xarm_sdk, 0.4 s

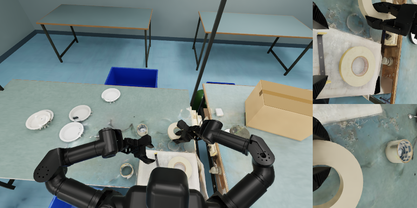R 471 -85 84, 20 54 -81, 94 -35 0, 45. L 304 64 168, 11 -66 -74, -98 -17 1, 79. Camera -65 49 1087, 65 2 -76, 6 -100 3
right.set_servo_cartesian([470.7, -84.6, 84.1, -179.9, -35.5, 69.3])
right.set_gripper_position(409)
left.set_servo_cartesian([304.2, 64.5, 168.0, 179.6, -42.4, -79.8])
left.set_gripper_position(715)

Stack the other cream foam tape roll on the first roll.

right.set_servo_cartesian([362.8, -88.9, 73.0, -179.2, -35.1, 65.5])
right.set_gripper_position(257)
left.set_servo_cartesian([304.2, 64.4, 168.1, 179.6, -42.4, -79.8])
left.set_gripper_position(720)
